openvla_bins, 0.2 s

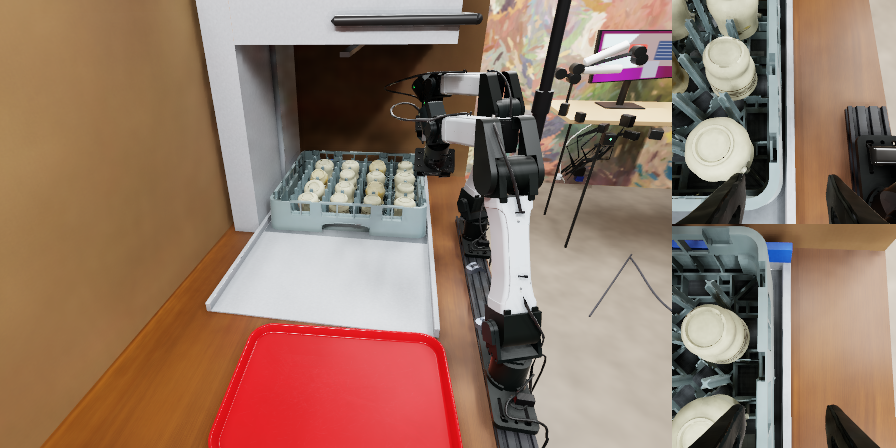R 327 -293 1325, 15 48 87, 98 4 -19, 40. L 272 -143 1072, 16 27 95, 98 5 -18, 40. Camera 624, -2 -87 -49

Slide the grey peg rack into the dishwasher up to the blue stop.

128 128 128 128 128 128 107 128 128 128 128 128 128 109
